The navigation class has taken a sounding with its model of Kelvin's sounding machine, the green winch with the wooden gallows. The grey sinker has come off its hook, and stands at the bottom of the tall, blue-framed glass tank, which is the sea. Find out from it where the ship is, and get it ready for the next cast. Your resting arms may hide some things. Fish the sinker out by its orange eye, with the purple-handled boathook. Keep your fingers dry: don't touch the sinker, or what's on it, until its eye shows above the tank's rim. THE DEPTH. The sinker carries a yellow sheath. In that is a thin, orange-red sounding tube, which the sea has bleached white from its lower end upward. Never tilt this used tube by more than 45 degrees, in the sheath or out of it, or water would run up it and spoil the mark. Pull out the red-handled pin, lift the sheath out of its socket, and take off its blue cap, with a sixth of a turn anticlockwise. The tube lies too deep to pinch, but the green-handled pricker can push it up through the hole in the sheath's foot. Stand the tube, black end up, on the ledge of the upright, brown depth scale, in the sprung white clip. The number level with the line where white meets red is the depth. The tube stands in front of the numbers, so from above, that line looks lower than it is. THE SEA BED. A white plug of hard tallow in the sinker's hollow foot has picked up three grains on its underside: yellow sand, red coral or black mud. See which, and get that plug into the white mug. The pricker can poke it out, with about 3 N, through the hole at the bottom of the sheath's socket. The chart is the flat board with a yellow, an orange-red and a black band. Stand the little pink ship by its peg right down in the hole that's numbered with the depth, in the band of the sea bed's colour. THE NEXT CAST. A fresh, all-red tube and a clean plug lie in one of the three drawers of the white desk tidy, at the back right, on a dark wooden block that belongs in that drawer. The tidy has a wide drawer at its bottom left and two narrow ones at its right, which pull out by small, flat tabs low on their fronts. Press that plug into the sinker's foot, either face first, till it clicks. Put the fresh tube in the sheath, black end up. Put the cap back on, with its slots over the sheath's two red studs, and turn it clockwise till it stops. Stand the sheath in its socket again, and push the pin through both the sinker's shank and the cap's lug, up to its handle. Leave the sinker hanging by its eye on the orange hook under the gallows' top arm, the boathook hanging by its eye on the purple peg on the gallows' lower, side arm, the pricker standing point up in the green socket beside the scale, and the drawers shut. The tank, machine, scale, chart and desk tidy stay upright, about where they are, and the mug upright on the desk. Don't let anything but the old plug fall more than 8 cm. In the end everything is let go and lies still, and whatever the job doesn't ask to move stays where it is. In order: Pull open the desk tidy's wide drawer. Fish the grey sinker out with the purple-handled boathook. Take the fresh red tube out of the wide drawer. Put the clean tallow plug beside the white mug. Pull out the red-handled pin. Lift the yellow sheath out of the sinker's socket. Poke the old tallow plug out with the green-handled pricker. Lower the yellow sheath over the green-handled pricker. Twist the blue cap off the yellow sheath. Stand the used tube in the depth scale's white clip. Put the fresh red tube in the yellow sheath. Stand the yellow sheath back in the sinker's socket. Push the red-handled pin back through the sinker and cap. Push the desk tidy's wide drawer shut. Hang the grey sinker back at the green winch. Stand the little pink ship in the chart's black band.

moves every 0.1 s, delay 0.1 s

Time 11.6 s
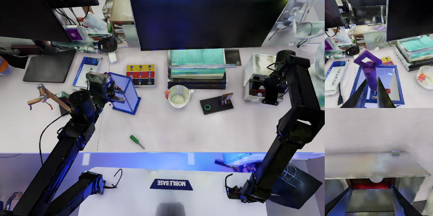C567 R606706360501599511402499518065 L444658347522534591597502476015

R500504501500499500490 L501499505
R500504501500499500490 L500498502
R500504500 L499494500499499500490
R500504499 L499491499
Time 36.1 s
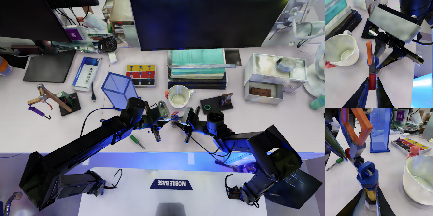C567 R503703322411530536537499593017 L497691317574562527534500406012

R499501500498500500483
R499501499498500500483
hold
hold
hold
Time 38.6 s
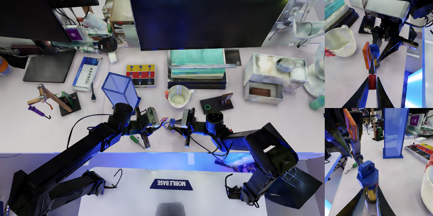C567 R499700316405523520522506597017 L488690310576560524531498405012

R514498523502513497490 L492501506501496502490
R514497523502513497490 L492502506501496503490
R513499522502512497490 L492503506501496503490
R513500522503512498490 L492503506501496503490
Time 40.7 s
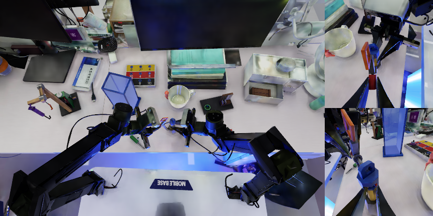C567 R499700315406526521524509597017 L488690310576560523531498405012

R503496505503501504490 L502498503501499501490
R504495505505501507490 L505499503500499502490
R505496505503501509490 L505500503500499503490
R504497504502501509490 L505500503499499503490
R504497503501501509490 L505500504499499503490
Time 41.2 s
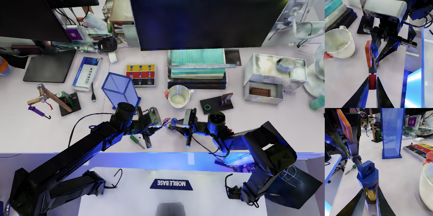C567 R501701317404518523525509596017 L490690310574563522530498405012

R503497499501499509490 L506498505500499503490
R503499497501499508490 L507496506
R503500497501499508490 L506497505501498502490
R503502498499499507490 L506497506
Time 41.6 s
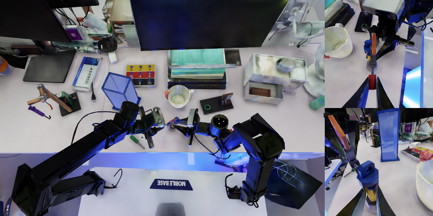C567 R502701317403509524524511596017 L492691310573565521529497404012

R503503498498499506490 L506498506501498502490
R502502498498499504490 L505498505
R501500498 L503498504
R500500498 L501498504
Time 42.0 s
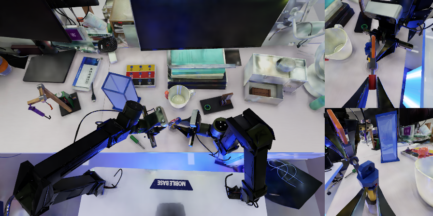C567 R503702318403503523524514596017 L494690310572567521530498405012

R500500498 L500499504
R500500498 L500499504
R500500498 L500498504
R500500498 L500498504
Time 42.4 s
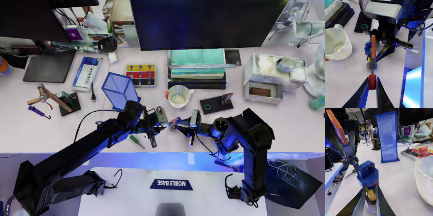C567 R503702317403503523524515596017 L494690310571567521530498405012

L501498503
L501498502
L501498501
L501498501
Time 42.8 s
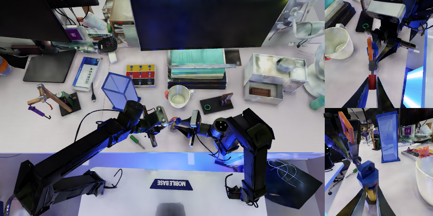C567 R503702317403503523523514596017 L494690311571567522531499405012

L501498501
L501498501
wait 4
R501498503501502500490 L499498503
R503497506503503500490 L498497505501499500490
R503494505502502500490 L498499503
R504491503500501499490 L498500501
R507491503500500496490
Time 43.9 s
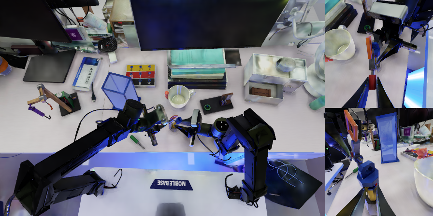C567 R503701318403503524524514596017 L494690312571567523532499405012

R510495504500500494490
R508500503500500494490
R506501502501500495490
R506499502503500496490
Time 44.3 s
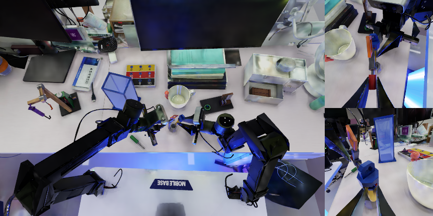C567 R507699319403509524525512596017 L494690313571567524532499405012

R506497503504500496490
R506497502504499496490
R506497502503499496490
R505497503503500497490
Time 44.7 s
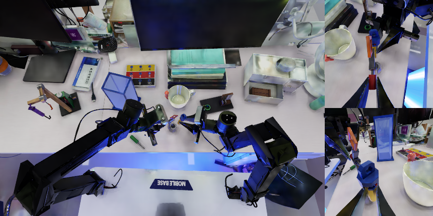C567 R509698320404512525526507596017 L493690312571567523532499405012

R503498502502500498490
hold
hold
hold
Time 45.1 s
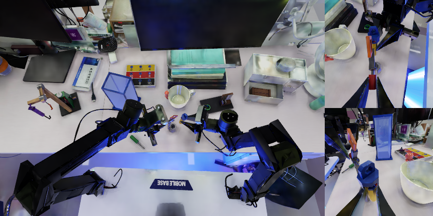C567 R510697321404514526527505596017 L493690312571567523532499405012

R499498500
hold
hold
hold
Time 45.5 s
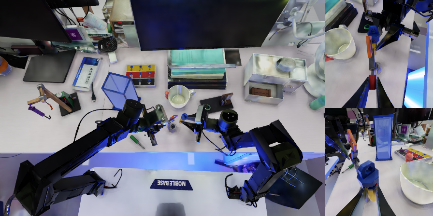C567 R510697321404514526526505596017 L493690312571567523532499405012

hold
R509500504500507500490 L499501500
R517501509499514499490 L497502499
R533502515499526499490 L497502499
R544503518498534499490 L497502498
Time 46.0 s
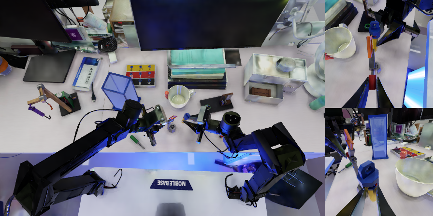C567 R514698322408515536537505593017 L492690312570567524532499405012

R552503520498538499490 L498502499
R555503520497539499490
R556504519497540499490
R557503518497540499490
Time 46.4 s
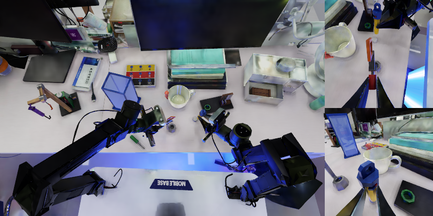C567 R536700328438520576578507562017 L492691312570567523532499405012

R557503516498539499490
R557505515497539499490
R558506513496539498490
R559505512496540498490
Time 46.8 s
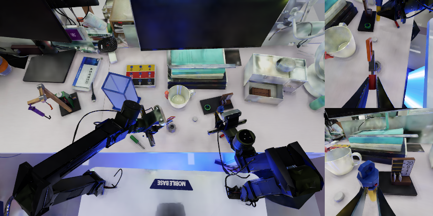C567 R556701332481524595598505518017 L492691312571567523532499405012

R559507511496540498490
R559506510497540498490
R556506509497538499490
R554505508497537499490
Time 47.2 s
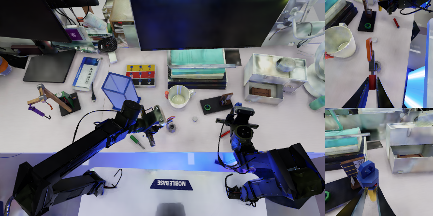C567 R577703336527528592596502471017 L492691312571567523532499405012

R543504507499531499490
R534503505500525499490
R520506502500515500490
R512508500501509501490
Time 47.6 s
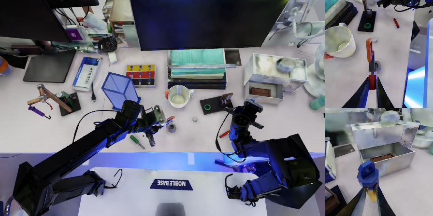C567 R589704339553528580583501444017 L492691312571567523532499405012

R506512499500505501490
R505511499501503500490
R504506499502503500521
R503500499502502500521
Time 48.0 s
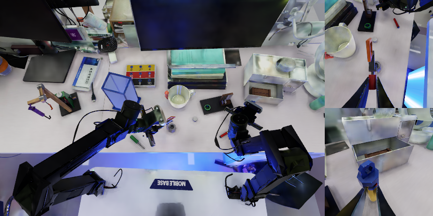C567 R589708339555530578582500443019 L492691312571567523532499405012

R503499498501502500517
R503500498
R503500498
R503500498
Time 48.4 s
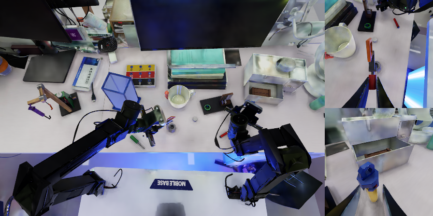C567 R589708339555529578582501442037 L492691312571567523532499405012

R503500498
R502500498
hold
hold
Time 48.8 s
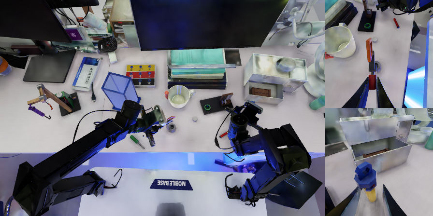C567 R590708339556529578581501441037 L492691312571567523532499405012

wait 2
R492496491
R485493481
R470494483499485499487
R462496488498472499487
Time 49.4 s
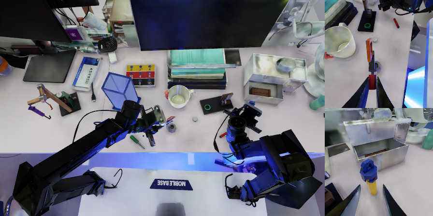C567 R585706333552529580583501445032 L492691312571567523532499405012

R453495493498462499493
R450493494498459498500
R449495492497457497500
R449497490497457496500
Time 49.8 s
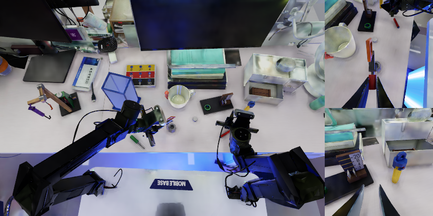C567 R569703331510530595599500490025 L492691312571567523532499405012

R450500487496458496500
R450499486496458496500
R451498485497458497500
R451497485497458497500
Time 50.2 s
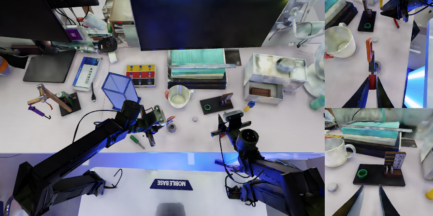C567 R552702328464534587592498539025 L492691312571567523532499405012

R452496484497458498500
R453496484497458498500
R453497482497458498500
R453497480497458498500
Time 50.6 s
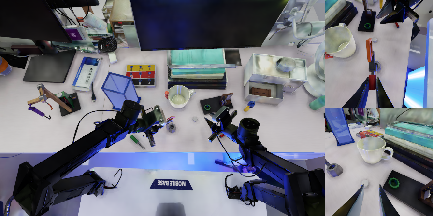C567 R535699325428537558562498578025 L492691312571567523532499405012

R455496479496458499500
R457496479495458499500
R459495478495459499500
R460494477495459499500
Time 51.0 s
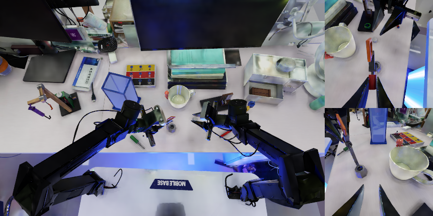C567 R520697322411541521523500597025 L492691312571567523532499405012

R464493480497463500500
R468493481498466501500
R477494486500475502500
R483494490501481503500
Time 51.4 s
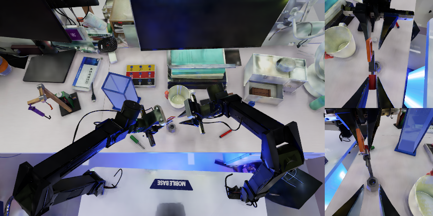C567 R506696319412544481480501598025 L492691312571567523532499405012

R492494494500490504500
R496495494499495504500
R498495495498498503500
R498495496497499503500
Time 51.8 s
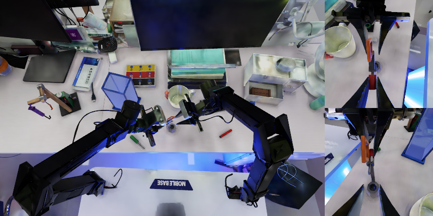C567 R504696318415545473468498595025 L492691312571567523532499405012

R498495496497499503500
R498495496497499503500
R498496497498499502500
R499498498
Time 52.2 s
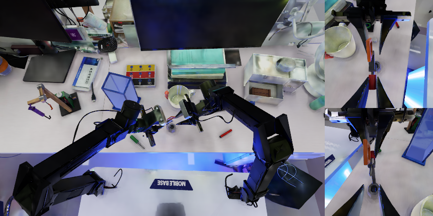C567 R503695318414543472468499595025 L492691312571567523532499405012

hold
hold
hold
hold
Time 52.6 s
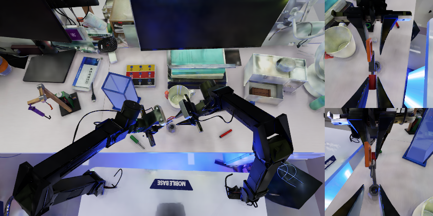C567 R503694317414542471468499595025 L492691312571567523532499405012

R492503499
R485506498501500501500
R487506498
R490506498
R490506498
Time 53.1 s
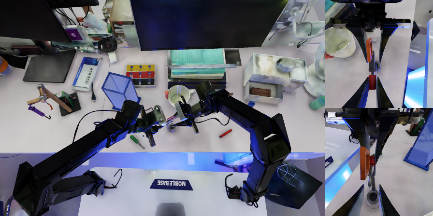C567 R499696316414541470467498594025 L492691312571567523532499405012

R490506497
R492505498
R494505499
R494506499500501498500
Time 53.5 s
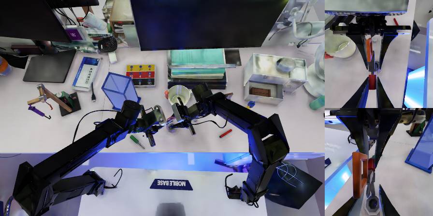C567 R495697315413540470467498594025 L492691312571567523532499405012

R494507498
R495507498499501498500
R497505500500501498475
R499504501500501498475
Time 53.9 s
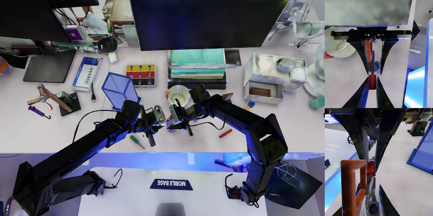C567 R493698314414540469466499594011 L492691312571567523532499405012

R500503502501501498488
R500503502501501498491
R501503502501501498491
R500503501501501498491
R501503502
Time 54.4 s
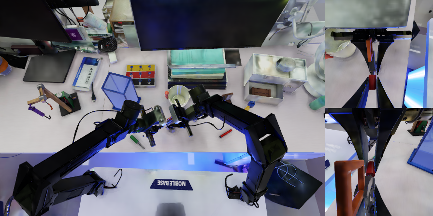C567 R493698314414540470467500594009 L492691312571567523532499405012

R501503502
R501503501
R501503501
R501503501
R501502501
R501502501
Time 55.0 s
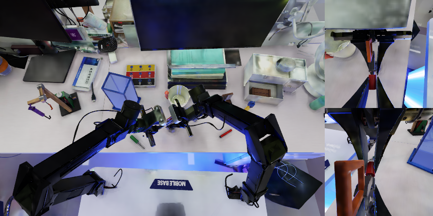C567 R493698314414541470467500594009 L492691312571567523532499405012

R501502501
R501502501
R501502501
R500502501
R500502501
R500502501
R500502501
R500502501 L496500498
R501502501 L492500496
L489500495
L489500494
L489500494
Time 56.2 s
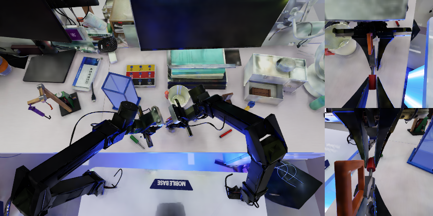C567 R493698314414541470467500594009 L489691311570567524533499405012

L489500494
L494500496
L495500496
L494500496
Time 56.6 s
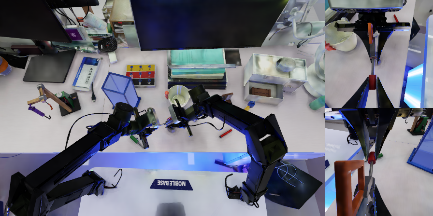C567 R493698314414541470467500594009 L485691310570567524533500405012

L493500496
L493499495
L493499494
L494500494500501499490
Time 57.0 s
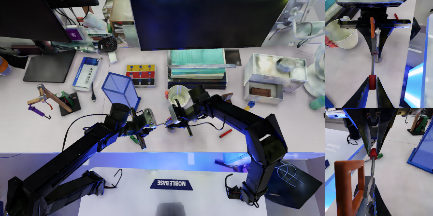C567 R493698314414541470467500594009 L482691309570567525533500406012

L497501495
L500500497
L501499498
L501499498
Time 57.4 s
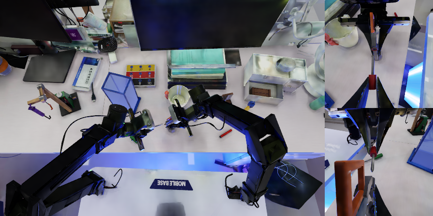C567 R493698314414541470467500594009 L481691309570567525533501406012

L502499498
L502499498
L501499498
hold
hold
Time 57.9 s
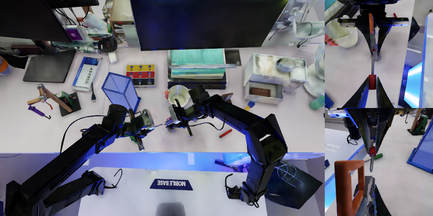C567 R493698314414541470467500594009 L481691308571566525533500406012

hold
hold
R500500500500500500516 L489504502497493502490
R500499500500500500516 L479507504494485504490
R499496498499499502512 L459513509492471506490
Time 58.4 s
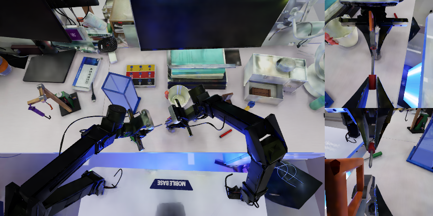C567 R494703315416548474469499595023 L478691309568568527539498408012

R496484494496497507500 L445517512490462507490
R508479495494497507500 L435519514490456506490
R519474497492497507500 L433518514492454505490
R530469493500491503510 L433518514494453505490
